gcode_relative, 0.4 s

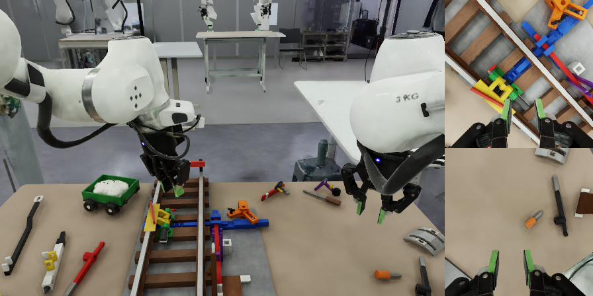R 427 -322 158, 12 -5 -99, -63 -78 -3, 32. L 541 91 142, 8 -16 -98, -60 -80 8, 31. Camera -108 -34 557, 90 1 -43, 1 -100 -1

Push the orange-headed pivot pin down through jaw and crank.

T1 G91 G1 X-5.2 Y-2.4 Z-30.3 A-8.3 B-1.3 C-13.8 S31.0
T2 G91 G1 X-19.5 Y48.3 Z21.3 A-3.8 B0.6 C8.4 S31.2
